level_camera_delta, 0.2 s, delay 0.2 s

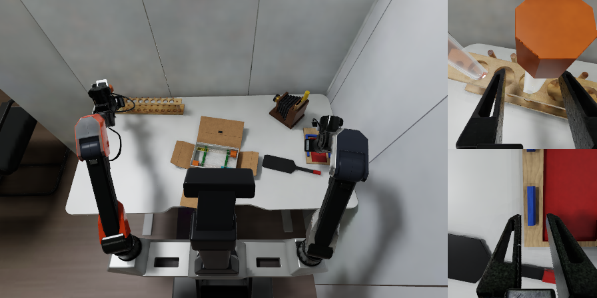R 364 916 503, 3 90 42, 100 0 -7, 19. L -511 870 742, -24 48 84, 97 4 25, 45. Camera 986, -1 88 48, 100 1 0

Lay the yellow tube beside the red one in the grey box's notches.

R500500500500500500501 L500500500500500500455
